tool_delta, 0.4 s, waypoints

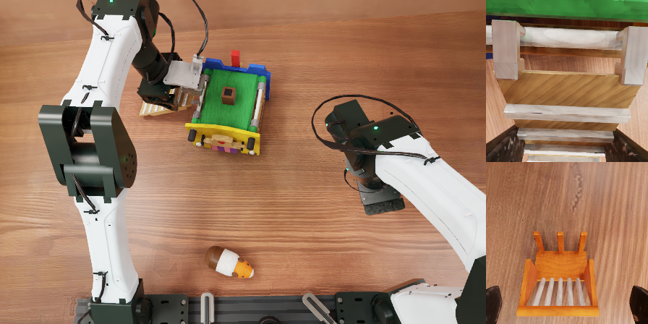R 251 697 194, 43 90 5, 12 0 -99, 87. L -177 697 400, 21 98 -5, -18 -1 -98, 56. Camera 786, -4 94 33, 100 4 0

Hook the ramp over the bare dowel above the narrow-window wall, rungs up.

R500500500500500500501 L503500495501500500458
